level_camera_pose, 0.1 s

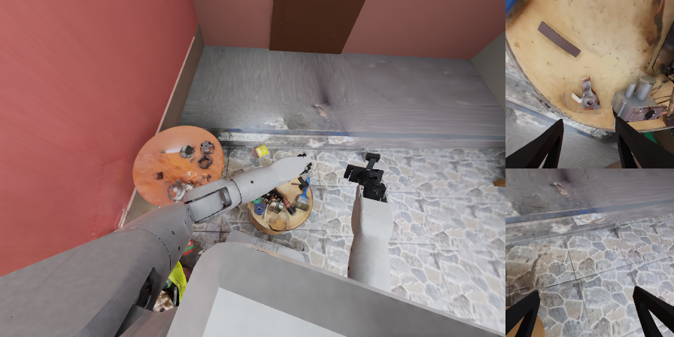R 494 718 316, 33 63 70, 94 -15 -31, 89. L 189 856 344, -10 98 15, -84 0 -55, 50. Base. Head 18 66. Camera 940, 0 91 41, 100 0 0
R623679329533563570594485469089 L547714336490598515416500445050 B500500500 E500500

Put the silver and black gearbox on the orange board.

R623679329534563570594485469089 L543710336494599511413500450087 E500501
